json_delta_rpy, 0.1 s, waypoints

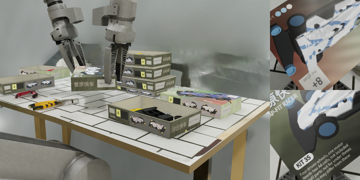R 396 -44 106, -4 15 -99, 98 18 -1, 46. L 436 179 111, 7 -38 -92, -99 -16 -1, 46. Camera -221 -655 267, 74 63 -22, 65 -76 0

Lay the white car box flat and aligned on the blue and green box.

{"right": {"position": {"x": 28.7, "y": -85.8, "z": 7.2}, "rotation": {"roll": -5.1, "pitch": -1.9, "yaw": 8.9}, "grip": 0.37}, "left": {"position": {"x": -13.3, "y": -94.0, "z": 0.9}, "rotation": {"roll": -0.5, "pitch": 0.4, "yaw": 7.7}, "grip": 0.37}}
